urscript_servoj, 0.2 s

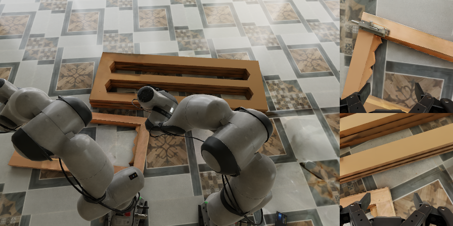R joints 28 13 13 -127 -32 148 83, 474 132 167, 32 -4 -95, -29 -96 -6, 89. L joints 36 23 20 -111 -11 134 45, 363 753 165, 3 3 -100, 28 -96 -2, 89. Camera -88 34 1187, 48 1 -88, 6 -100 2
servoj([0.4845, 0.2286, 0.2319, -2.2082, -0.5600, 2.5868, 1.4516]) # right
rq_move(0) # right
servoj([0.6321, 0.3995, 0.3515, -1.9307, -0.1877, 2.3304, 0.7871]) # left
rq_move(1) # left

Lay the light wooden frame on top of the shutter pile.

servoj([0.5143, 0.2986, 0.2354, -2.2266, -0.5879, 2.6272, 1.4875]) # right
servoj([0.6978, 0.5248, 0.3261, -1.8639, -0.2167, 2.3504, 0.9229]) # left
rq_move(0) # left
